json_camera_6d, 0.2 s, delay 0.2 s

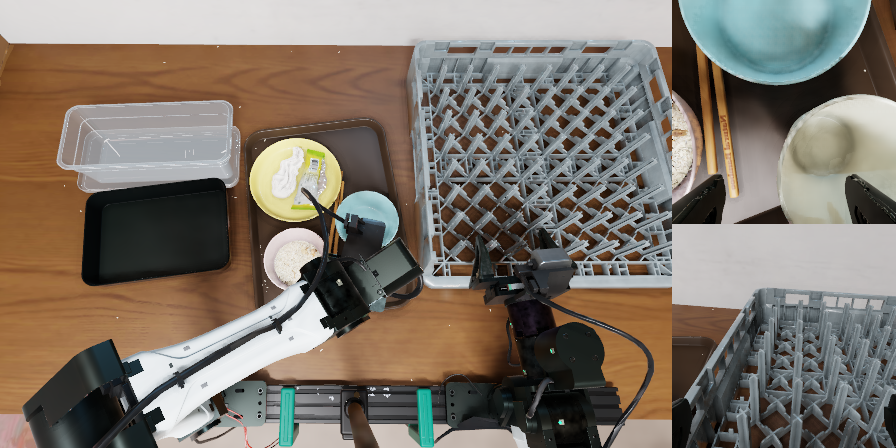R 264 25 628, -8 -92 39, 99 -10 -2, 91. L 37 83 698, 13 -6 99, 97 20 -11, 56. Camera 786, 0 -32 -95
{"right": {"position": [0.264, 0.025, 0.628], "rotation": [-0.061, -0.385, -0.921, 0.995, -0.099, -0.024], "gripper": 0.091}, "left": {"position": [0.037, 0.083, 0.698], "rotation": [0.188, -0.978, -0.087, 0.974, 0.197, -0.114], "gripper": 0.056}}

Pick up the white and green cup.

{"right": {"position": [0.264, 0.025, 0.628], "rotation": [-0.061, -0.385, -0.921, 0.995, -0.099, -0.024], "gripper": 0.091}, "left": {"position": [0.032, 0.085, 0.731], "rotation": [0.204, -0.976, -0.078, 0.972, 0.211, -0.099], "gripper": 0.056}}
